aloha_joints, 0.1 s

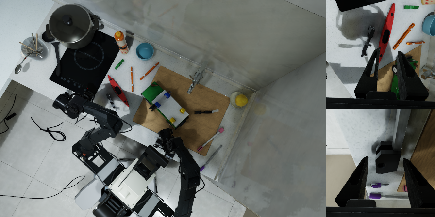R joints 56 122 -100 58 -34 -46, 272 -63 27, 6 -21 -98, 97 23 1, 48. L joints 103 69 -55 68 -64 0, 184 465 212, 52 24 -82, 84 -1 54, 22. Camera 237 8 1458, 12 10 -99, 65 -76 1
[1.805, 1.200, -0.960, 1.188, -1.109, -0.001, 0.24, 0.980, 2.126, -1.741, 1.011, -0.599, -0.801, 0.52]

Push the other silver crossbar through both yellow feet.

[1.805, 1.200, -0.960, 1.188, -1.109, -0.001, 0.25, 0.966, 2.132, -1.731, 0.995, -0.592, -0.807, 0.50]
